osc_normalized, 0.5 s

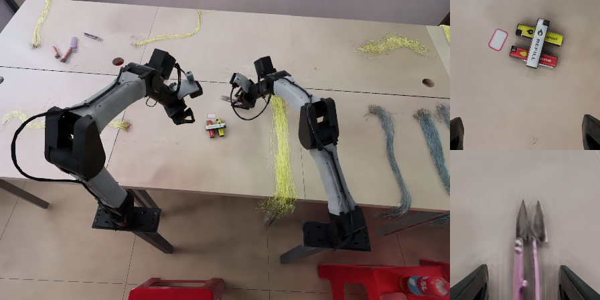R 513 13 15, 14 69 -71, 98 -21 -2, 52. L 342 179 148, 25 -41 -88, -85 -53 0, 86. Camera -180 15 846, 48 3 -88, 8 -100 1

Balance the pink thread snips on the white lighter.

[0.004, 0.001, 0.000, 0.000, 0.000, 0.000, -0.04, -0.054, 0.199, 0.097, -0.013, -0.014, 0.188, -1.00]
